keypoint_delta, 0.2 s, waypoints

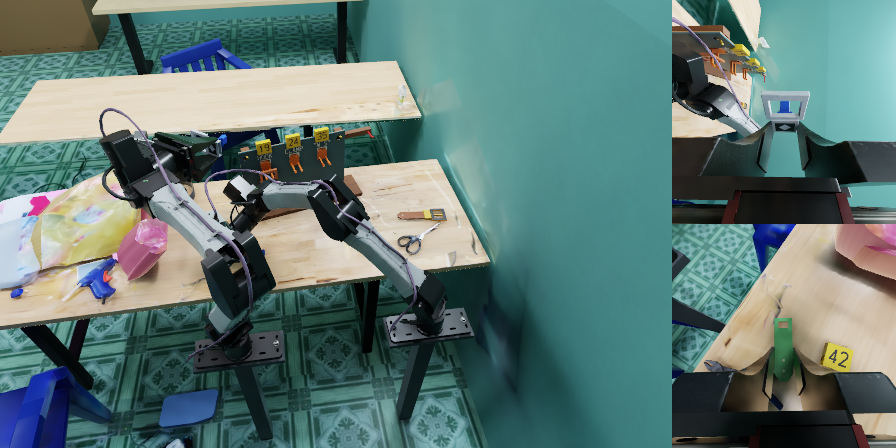R -316 955 785, -66 50 -55, -64 0 77, 29. L -274 578 789, 45 10 89, 7 -99 8, 38. Camera 974, 0 72 70, 100 0 0

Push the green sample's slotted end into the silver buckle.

R500460483492499509507499490 L500501500499513499500486502
